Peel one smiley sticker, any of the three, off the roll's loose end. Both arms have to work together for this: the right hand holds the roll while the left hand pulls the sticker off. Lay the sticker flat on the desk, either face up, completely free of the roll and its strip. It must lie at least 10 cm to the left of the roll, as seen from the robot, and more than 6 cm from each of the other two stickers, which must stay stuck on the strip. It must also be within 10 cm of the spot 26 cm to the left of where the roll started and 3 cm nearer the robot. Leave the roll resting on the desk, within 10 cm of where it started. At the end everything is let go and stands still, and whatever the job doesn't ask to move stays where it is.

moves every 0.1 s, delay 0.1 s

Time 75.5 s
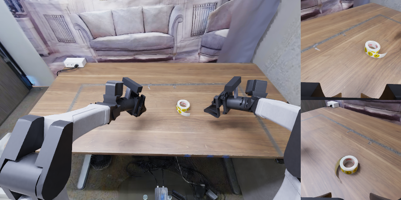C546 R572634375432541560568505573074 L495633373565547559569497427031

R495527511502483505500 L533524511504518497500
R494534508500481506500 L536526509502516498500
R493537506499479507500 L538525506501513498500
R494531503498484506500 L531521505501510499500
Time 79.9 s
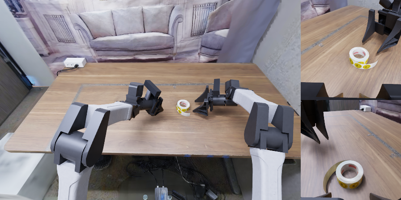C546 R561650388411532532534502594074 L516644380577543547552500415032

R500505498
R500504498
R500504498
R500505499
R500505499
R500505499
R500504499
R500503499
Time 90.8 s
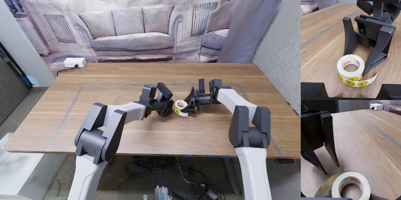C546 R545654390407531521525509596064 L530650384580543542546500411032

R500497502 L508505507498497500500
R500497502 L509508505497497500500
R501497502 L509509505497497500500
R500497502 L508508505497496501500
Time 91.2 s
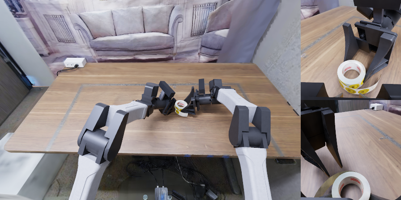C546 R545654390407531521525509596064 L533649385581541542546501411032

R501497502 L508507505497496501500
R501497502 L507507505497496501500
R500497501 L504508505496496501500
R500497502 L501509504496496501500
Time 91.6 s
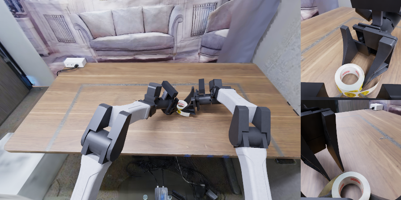C546 R545654390407531521525509596064 L537649386581541543546502411032

R500497501 L498511503495496501500
R501497502 L497510502495497501500
R501497501 L498511502496497501500
R500497501 L498511502496497501500
R501497501 L498510502496497501500
R500497502 L498510502496497501500
R501497501 L498511502496497501500
R500497501 L497511502496497501500
R500497502 L498510502496497501500
R501497501 L498510502496497501500
R501497501 L497511502496497501500
R500497501 L498511502496497501500
R500497502 L498510502496497501500
R500497501 L497511503496497501500
R501497502 L497513503496497501500
R501497502 L497512503496497501500
R500497501 L497512503496497501500
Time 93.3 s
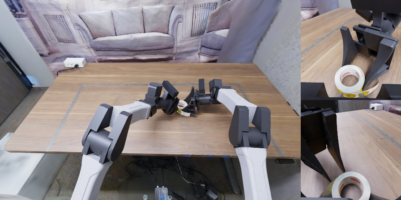C546 R545654390407531521525509596064 L537649386581541543546502411032

R500497501 L497510503496497501500
R501497502 L497510503496497501500
R501497501 L497509503496497501500
R500497502 L497510503496497501500
R500497501 L497510503496497501500
R501497501 L497510503496497501500
R501497502 L497510503496497501500
R501497502 L497509503496497501500
R500497502 L497509503496497501500
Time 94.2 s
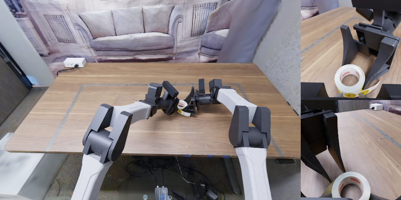C546 R545654390407531521525509596064 L537650386581541543546502411032

R500497502 L497507501497497501500
R501497501 L497506501497498501500
R500497501 L497505500497498501500
R500497502 L497506500497498501500
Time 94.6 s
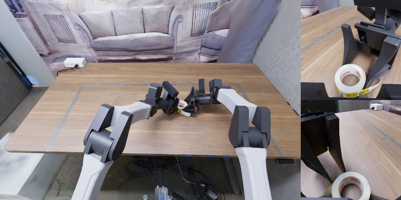C546 R545654390407531521525509596064 L537651386580541543547500412032

R500497501 L497506500497498501500
R501497502 L497505500498498501500
R501497502 L497505500498498501500
R501497502 L497506500498499501500
R501497502 L497505500
R500497501 L497505500
R500497501 L497506501498498501500
R501497501 L496507501498498501500
R501498501 L495508501498498501500
R500497501 L495509501
R500497501 L495510501498498501500
R501497501 L494510501498498501500
R501498501 L495509501
R500497501 L495509501
R501497501 L495509501
R500498501 L495508501
R501497501 L495508501
R500497501 L495508501
R500498501 L495508501
R501498501 L495508501
R501497501 L495508501
R501497501 L495507500
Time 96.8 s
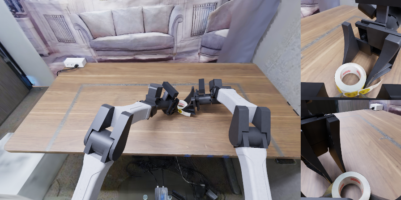C546 R545654390407531521525509596064 L537652386580542543548500412032

R500497501 L497506500
R500497501 L498505499
R500498501 L498505499
R501497501 L498504499
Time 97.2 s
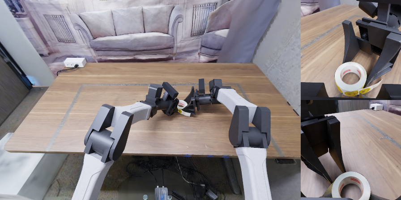C546 R545654390407531521525509596064 L537652386580542543548500412032

R501497501 L498503499
R500497501 L499503499
R500497501 L499503499
R500497501 L499503499
R500497501 L498502499
R501497501 L498502499
R501497501 L499502499
R500498501 L499502499
R500498501 L499502499
R500497501 L499502499
R500497501 L499502499
R500498501 L497502499
R501498501 L496502500
R501497501 L496502500
R500498501 L496502499
R500497501 L496502499
R501497501 L496502500
R501497501 L497501500
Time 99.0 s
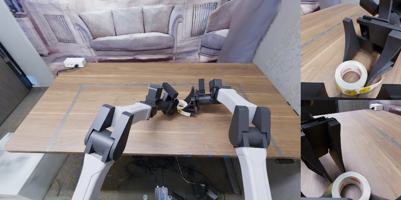C546 R545654390407531521525509596064 L536653386579543544548499413032

R500498501 L497500500
R500498501 L497500500
R501497501 L497500500
R500497501 L497501500
R500497501 L497500500
R501498501 L497501500
R500498501 L497500500
R500497501 L497500500
R500497501 L497500500
R500498501 L497500500
R501497501 L497500500
R501498501 L497500501
R501497501 L498498501
R500497501 L500498500
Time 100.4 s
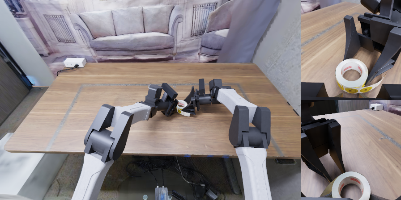C546 R545654390407531521525509596064 L535654386579543544549499413032

R501497501 L501498500
R501497501 L501498499
R500498501 L501497500
R500498501 L501497500
R500497501 L502497500
R500498501 L502497500
R501498501 L502495500
R500497501 L503494501502502499500
R500497501 L504492501502502499500
R501498501 L505490501502503499500
R500498501 L505489502503503498500
R501497501 L506488502503503498500
R500498501 L506488502503503498500
R501497501 L506488502503503498500
R501497501 L506488502503503498500
R500497501 L506488502503503498500
R500498501 L506488502503503498500
R500498501 L505488503503503498500
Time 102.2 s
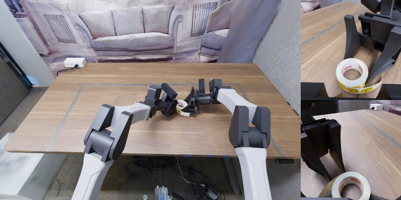C546 R545654390407531521525509596064 L535654386579543543548499413032

R501498501 L505489503503502498500
R501498501 L504491502503502499500
R501498501 L504491502502502499500
R501498501 L504491502502502499500
R501498501 L504491502502502499500
R501498501 L504492502502502499500
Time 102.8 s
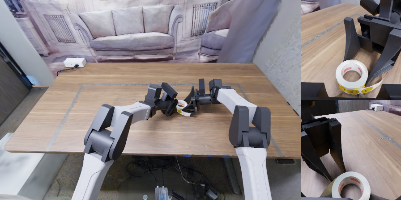C546 R545654390407530521524509597064 L536653386580542543548499412032

R501498501 L504492501502502499500
R501498502 L503494501
R501499501 L502495500
R501499501 L502495500
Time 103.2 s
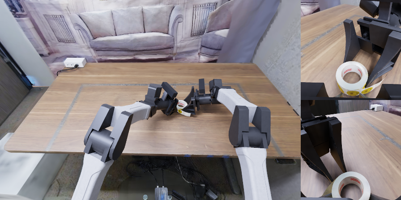C546 R544654390407530521524509597064 L536652387580541543547500412032

R501499501 L502495500
R501498502 L502495501
R501498502 L502495500
R501499501 L502495501
R501498501 L502496500
R501499501 L502496500
R501499501 L502496500
R501499501 L502496500
R498499501 L502496500
R495499500500499499490 L502496500
R496499500 L502496500
R496499500 L502496500
R496499500 L502497500
R496501499
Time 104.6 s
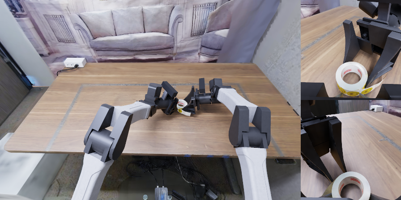C546 R545653391407530521524508597064 L536651387581541543547500412032

R496502498
R496503498
R496504498 L500501498
R496504498 L500501498
R496504498 L500501499
R496504498
R496503498 L500501498
R496503498 L500501498
R496504498 L500501498
R496503498 L500501499
R496504498 L500501499
R496503498
R496504498
R496503498 L500502499499500500495
R496503498 L500501499500500500495
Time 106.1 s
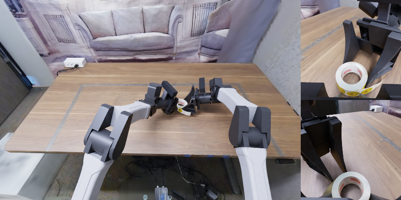C546 R545652391407530521524508597064 L536651387581540543547500412030

R496504498 L500501499500500500493
R496503498 L499502500500499500493
R496503498 L498502500500499500495
R496504498 L499502500500499501493
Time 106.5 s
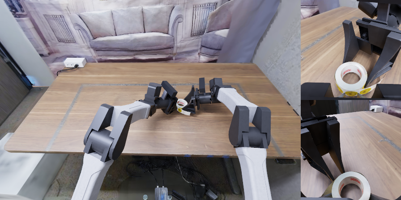C546 R545652391407530521524508597064 L536651387581540542546500411023

R496504498 L499502500500499501495
R496504498 L499502500500499501495
R496503498 L498502501500499500507
R496503498 L498502501
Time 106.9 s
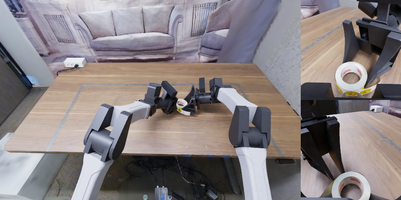C546 R545652391407530521524508597064 L536651387581540542546500411022

R496503498 L498502500
R496504498
R496504498
R496504498
R496504498 L499502500
R496504498 L499502500
R496503498 L499502500
R496503498 L499502500
R496503498 L499502500
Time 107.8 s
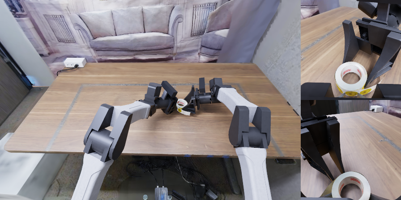C546 R545652391407530521524508597064 L536651387581540542546500411022

R496503498 L499502500
R496503498 L499502500
R496503498 L495500498
R496503498 L491499496
R497503498 L487496493
R498499499 L486490491
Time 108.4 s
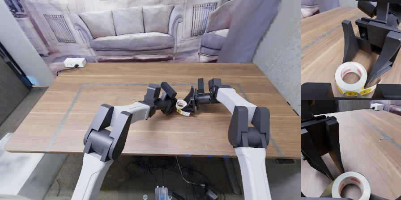C546 R543655390407532520524509597064 L535653386581540542546500411022

R501495500 L481480489
R502494501 L478474487
R503494501 L471468487500500501500
R504494501 L466462489501500502500
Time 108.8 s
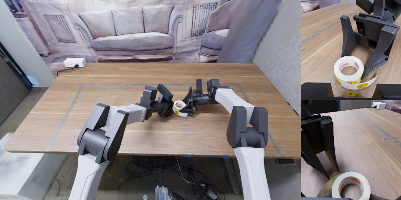C546 R542655390407532519523509597064 L529652382580542542547498412022

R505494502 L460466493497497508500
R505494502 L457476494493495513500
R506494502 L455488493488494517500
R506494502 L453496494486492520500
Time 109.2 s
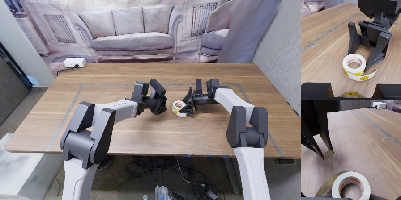C546 R542655390407532519523509597064 L519645381576549542550498413022

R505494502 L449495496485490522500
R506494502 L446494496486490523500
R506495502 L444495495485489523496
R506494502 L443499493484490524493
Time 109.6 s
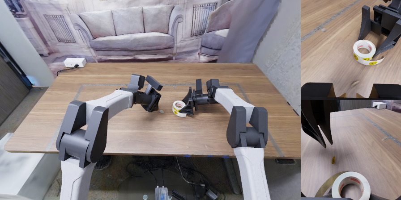C546 R542655390407532519523509597064 L507643382563565541557497418012

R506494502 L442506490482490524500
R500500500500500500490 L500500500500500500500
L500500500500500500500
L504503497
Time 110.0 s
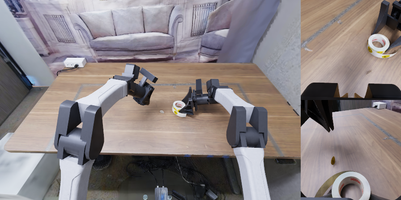C546 R541655389407532518522509597064 L499642384555572542561499421013

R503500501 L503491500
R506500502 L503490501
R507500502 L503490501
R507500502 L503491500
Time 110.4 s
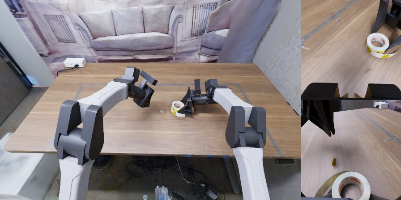C546 R540655389407532517521510597064 L499641385555571543561500421013

R507500502 L502496498
R507500502 L501499496
R507500502 L501501495
R506500502 L501501495
